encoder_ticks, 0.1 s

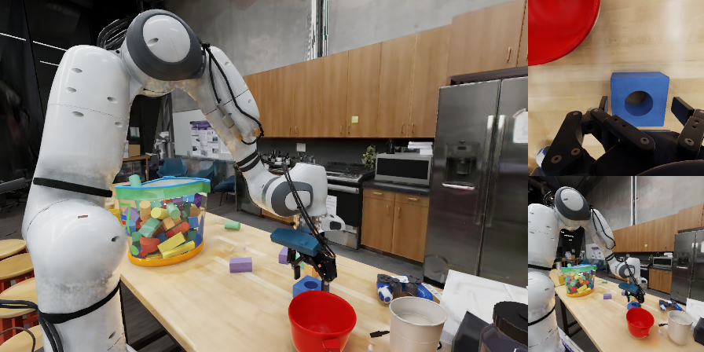R joints -12 14 -15 -136 7 149 -18, 448 -234 37, -1 0 -100, 25 97 0, 88. Camera -175 -472 459, 84 51 -16, 51 -86 -3
1917,2208,1875,503,2122,3744,1847,88

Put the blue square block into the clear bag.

1909,2240,1885,507,2139,3772,1820,88
